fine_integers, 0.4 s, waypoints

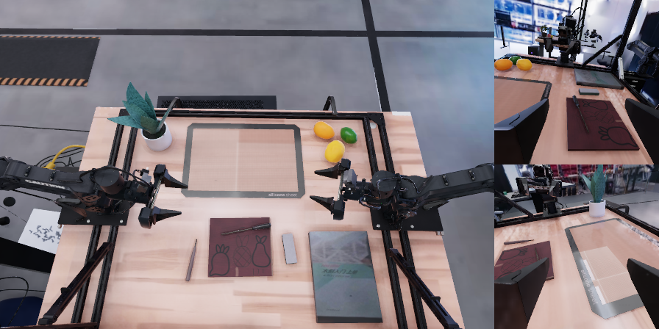R 34 -193 149, 24 94 -25, 96 -27 -10, 80. L -28 196 180, -11 -99 -12, -98 9 18, 80. Camera -311 10 1001, 43 0 -90, 2 -100 1
3392,-19295,14935,-16329,-11463,-11741,7980,-2816,19630,18019,13051,-12127,9455,7980

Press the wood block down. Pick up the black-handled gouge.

-3343,-8198,10455,-15473,-16646,-8607,7980,-5734,11925,7312,14940,-17150,7628,7980
